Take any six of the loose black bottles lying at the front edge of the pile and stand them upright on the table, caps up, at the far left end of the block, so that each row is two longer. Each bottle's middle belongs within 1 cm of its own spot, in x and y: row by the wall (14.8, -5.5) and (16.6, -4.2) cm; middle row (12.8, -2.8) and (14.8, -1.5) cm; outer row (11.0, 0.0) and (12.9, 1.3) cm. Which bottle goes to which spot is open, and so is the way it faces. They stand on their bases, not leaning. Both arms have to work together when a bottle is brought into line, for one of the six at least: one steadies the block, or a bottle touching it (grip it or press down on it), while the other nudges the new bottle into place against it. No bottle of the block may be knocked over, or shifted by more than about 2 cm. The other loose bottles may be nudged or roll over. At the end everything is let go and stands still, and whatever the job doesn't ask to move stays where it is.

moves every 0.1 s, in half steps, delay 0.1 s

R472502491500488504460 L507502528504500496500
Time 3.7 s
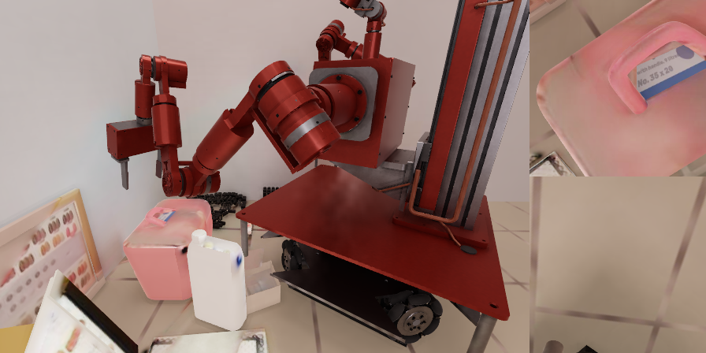C520 R573597555498600500599502512094e555464522 L410566426474595517556500583094e448553393

R449504479500474508460 L516506556506498492500
R421512468502460514460e516478508 L520506577508498490500
R399518461503452518467e517478522 L524508589510500490500
R389522457509450520479 L527508601512500488500
R393524459515452518492 L529508607512498486500
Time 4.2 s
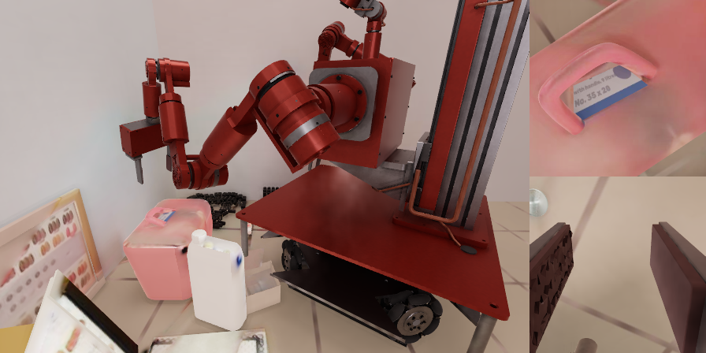C520 R549601548484599501586513549029e555463522 L414567446482595526555488583094e452551401

R395530457520452517500 L531508615512498486500e511480530
R397536459522452515500e476530487 L531508617514500486500e505478524
R399542461526456511500e467544459 L531508617514500486500
R401544459528458509500 L531508617512498486500
R423538468524466505500 L531506613512500486500
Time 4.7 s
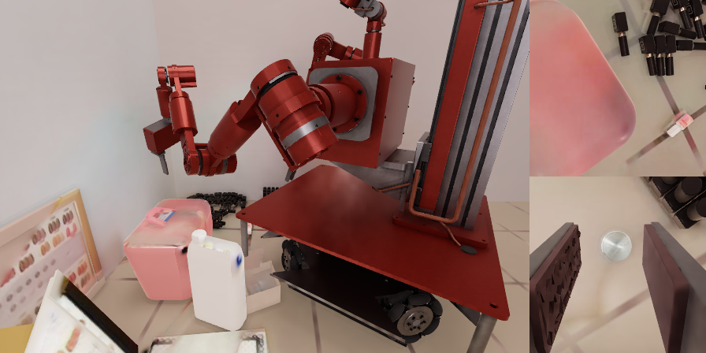C520 R523610538470595511557508582027e550470516 L421568475492593537552472581094e456545409

R443532476518478503500 L529506611512500488500e497466518
R472516487508492500500 L527506603512498488500e490464512
R496504498 L523508591510500488500
L522506579508500490500
L522506567508500492500
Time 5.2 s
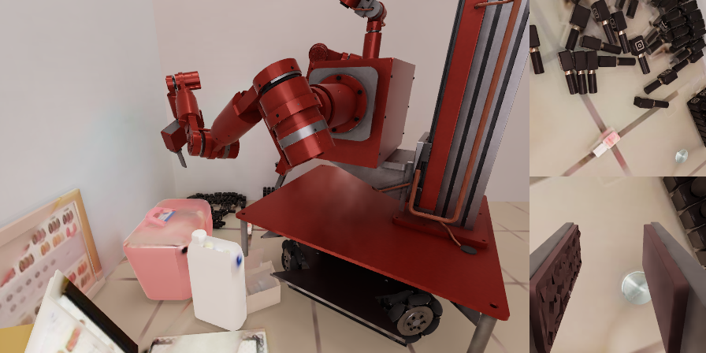C520 R512615534467593517545500590027e546476515 L426570502501588547547458577094e457536415

L513504536e494480504
L506502508e488492496
L504504498
L506504500
L504504500
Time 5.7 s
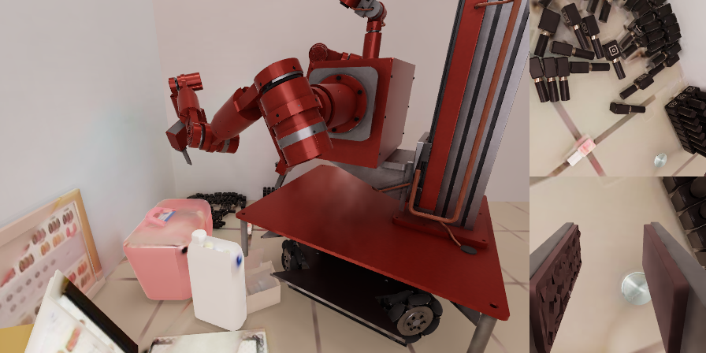C520 R512615534467593517545500590027e547476515 L428569509504586551547454575094e457532417

L504504500
L504504500
hold
hold
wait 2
R474518499510478508513
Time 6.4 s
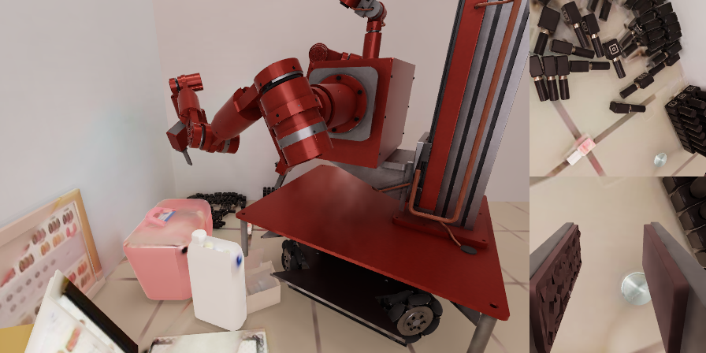C520 R512615534467593517545500590027e545480516 L429570509504586550547454575094e457532417

R448538499518458517513
R418558504527438531500
R400570499533422537500
R400570495533422539500
R402572489533420541500e497656542
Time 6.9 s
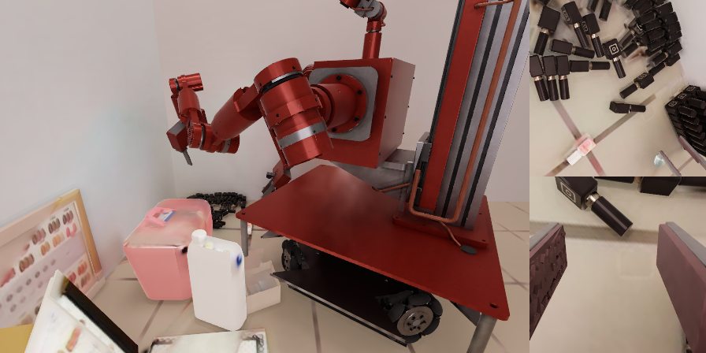C520 R489629533434575508488479597040e541501521 L429570509504586550547454575094e457532417

R442566500517456524500e509612550
R484560516504490506500
R498534508
R502510502
hold
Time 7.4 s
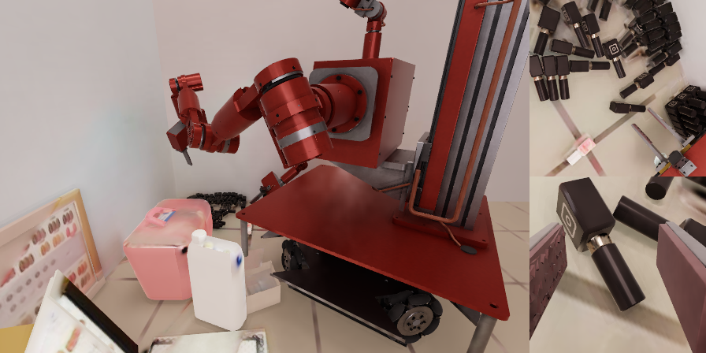C520 R481640534425567499471469591040e542522528 L429570509504586550547454575094e457532417

hold
R500512508
R498522516
R498530516
R498534512e517530542
R500526508e517522544
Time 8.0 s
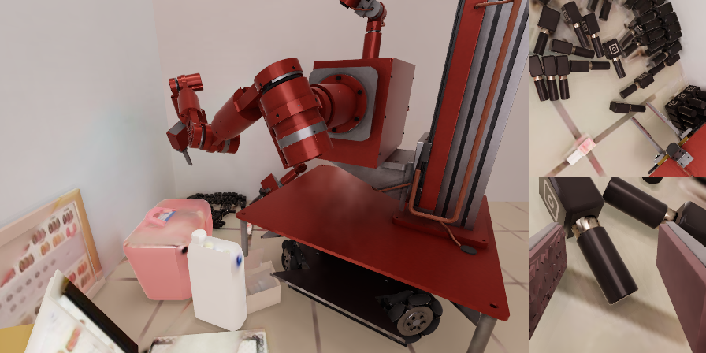C520 R481646537426567499470468590040e543526531 L429570509504586550547454575094e457532417

R500516508
R504508498498500498490
R510504492498500498490
R512502486500500500493e506500516
R515502480e505502518
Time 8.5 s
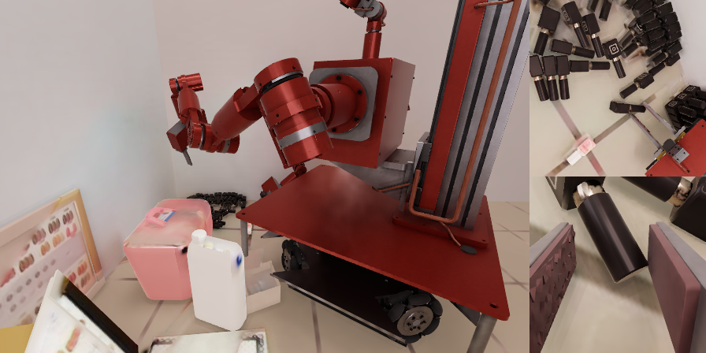C520 R482649536426567499470469590029e545529535 L429570509504586550547454575094e457532417

R513500480500502500495
R513500482
R509500482
R506500484e506504514
R502500492e507504518
